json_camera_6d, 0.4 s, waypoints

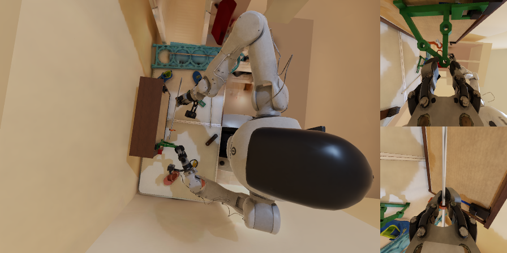R -82 -145 953, -71 25 66, -69 -10 -71, 7. L -75 135 940, -45 -89 7, -8 -4 -100, 25. Camera 1189, 0 -4 -100
{"right": {"position": [-0.082, -0.145, 0.953], "rotation": [0.112, 0.963, -0.246, -0.692, -0.102, -0.714], "gripper": 0.007}, "left": {"position": [-0.075, 0.135, 0.940], "rotation": [-0.890, 0.452, 0.052, -0.077, -0.037, -0.996], "gripper": 0.025}}

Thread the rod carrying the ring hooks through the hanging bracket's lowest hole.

{"right": {"position": [-0.088, -0.139, 0.957], "rotation": [0.110, 0.961, -0.254, -0.695, -0.108, -0.710], "gripper": 0.000}, "left": {"position": [-0.075, 0.141, 0.940], "rotation": [-0.911, 0.408, 0.056, -0.079, -0.040, -0.996], "gripper": 0.012}}
